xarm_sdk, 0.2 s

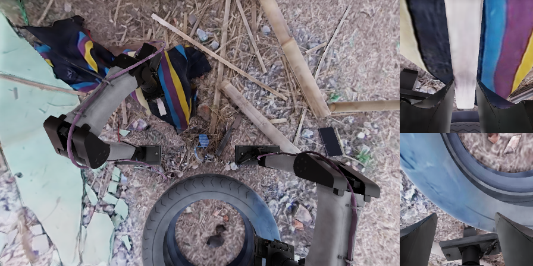R -297 -237 300, -33 7 -94, 24 97 -1, 73. L 248 183 198, 7 3 -100, 31 -95 0, 26. Camera 53 3 854, 7 -1 -100, 0 -100 1
right.set_servo_cartesian([-297.0, -237.3, 300.3, -179.4, -19.6, 165.7])
right.set_gripper_position(713)
left.set_servo_cartesian([247.9, 182.9, 197.6, -179.8, -4.3, 18.2])
left.set_gripper_position(257)

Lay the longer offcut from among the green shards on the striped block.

right.set_servo_cartesian([-297.1, -237.2, 300.5, -179.4, -19.6, 165.7])
right.set_gripper_position(710)
left.set_servo_cartesian([251.2, 179.0, 182.0, -179.8, -3.8, 16.1])
left.set_gripper_position(70)
